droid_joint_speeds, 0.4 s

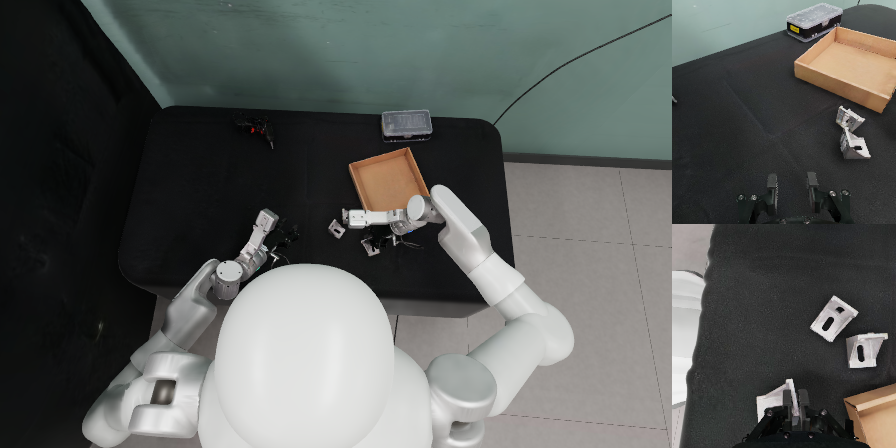R joints 50 46 -60 -94 5 28 68, 402 -108 76, -1 50 -87, 100 9 4, 7. L joints 8 42 22 -120 -33 31 5, 422 121 99, 75 -44 -49, -51 -86 -1, 29. Camera 38 -37 1153, 35 2 -94, 4 -100 -1

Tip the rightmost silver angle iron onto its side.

[0.57, -0.20, -0.65, -0.08, -0.27, 0.14, 0.18, 1.00, 0.00, 0.00, 0.00, 0.00, 0.00, 0.00, 0.01, 0.60]
